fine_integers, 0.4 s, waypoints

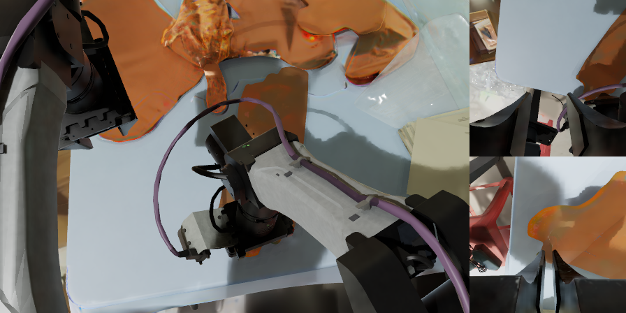R 251 3 51, -6 13 -99, 91 42 0, 8. L 298 211 284, 42 19 -89, 42 -91 0, 41. Camera 2 6 721, 51 8 -86, 4 -100 -7
25068,266,5053,-16249,-25429,-1132,844,29755,21066,28419,-28853,-6428,-7112,4052

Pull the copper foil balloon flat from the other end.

24810,251,4017,-16389,-25417,-1000,0,29751,21066,28410,-28857,-6428,-7092,4022
